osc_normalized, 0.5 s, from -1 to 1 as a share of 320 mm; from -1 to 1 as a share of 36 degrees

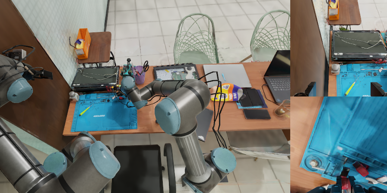R 512 106 48, 38 18 -91, -43 90 0, 15. L 376 463 419, 47 -2 -88, 0 -100 2, 87. Camera -165 -41 1070, 53 0 -85, -3 -100 -2

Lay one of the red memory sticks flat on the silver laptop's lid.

[0.010, -0.154, 0.092, 0.000, -0.002, 0.124, 1.00, 0.000, 0.000, 0.000, 0.000, 0.000, 0.000, -1.00]
